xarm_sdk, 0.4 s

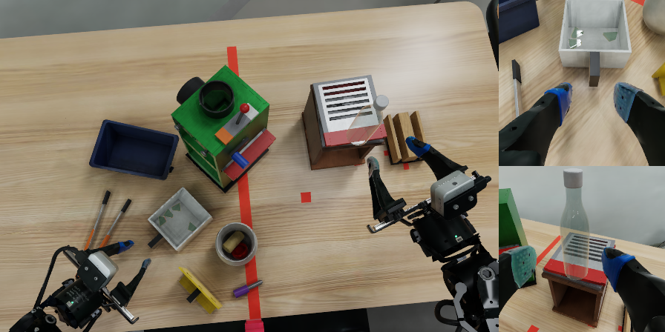R 310 -216 231, 93 35 -8, 35 -94 1, 56. L 222 185 41, 58 -65 -50, -75 -66 -2, 37. Camera 149 0 813, 26 -3 -96, -10 -99 0
right.set_servo_cartesian([309.8, -216.1, 230.8, 170.3, -85.5, 30.3])
right.set_gripper_position(504)
left.set_servo_cartesian([222.1, 185.4, 40.5, -177.8, -60.2, -50.6])
left.set_gripper_position(338)

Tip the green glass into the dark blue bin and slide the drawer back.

right.set_servo_cartesian([309.7, -216.2, 230.5, 170.3, -85.5, 30.3])
right.set_gripper_position(508)
left.set_servo_cartesian([225.3, 178.9, 32.8, -178.3, -60.1, -51.6])
left.set_gripper_position(328)
